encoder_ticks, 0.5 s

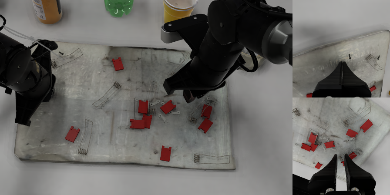R joints 25 113 -75 6 57 -2, 328 -123 69, -1 11 -99, 43 -90 -11, 14. L joints -26 108 -57 4 26 -105, 341 142 27, 25 -12 -96, 94 -22 27, 0. Camera -3 4 710, 44 -6 -89, 0 -100 7
2337,3329,1196,2116,2696,2022,14,1748,3282,1395,2089,2346,855,0

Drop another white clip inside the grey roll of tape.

2420,3331,1262,2142,2619,2033,13,1751,3299,1410,2089,2340,858,0
